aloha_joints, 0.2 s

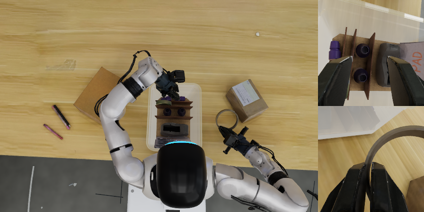R joints 59 -79 -4 -27 17 -27 5, 190 -169 107, 68 60 -42, 73 -47 50, 4. L joints -93 37 -75 23 -54 56 -73, 290 3 195, -20 -56 -80, -95 -9 30, 32. Camera -42 50 1091, 30 2 -95, 3 -100 -1
[-1.621, 0.641, -1.302, 0.393, -0.935, 0.978, -1.269, 0.38, 1.032, -1.377, -0.075, -0.465, 0.299, -0.479, 0.095, 0.05]

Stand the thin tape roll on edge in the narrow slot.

[-1.716, 0.547, -1.221, 0.588, -1.059, 1.132, -1.357, 0.48, 0.807, -1.402, -0.019, -0.628, 0.165, -0.343, 0.018, 0.00]
